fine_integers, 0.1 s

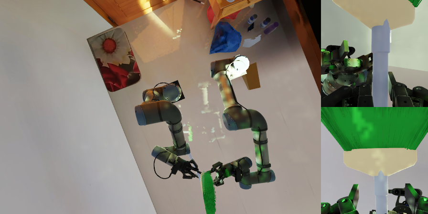R -562 234 889, 15 84 51, 95 -27 15, 66. L -542 282 845, -74 -67 12, -67 74 -6, 24. Camera -63 222 2140, 0 10 -100, -37 -92 -9
-56202,23439,88868,-8444,-8450,-17357,6615,-54201,28200,84546,4888,-14030,6496,2355

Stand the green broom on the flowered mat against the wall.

-56764,19977,87806,-8450,-8450,-17355,6563,-54214,28207,84520,4864,-14027,6516,42
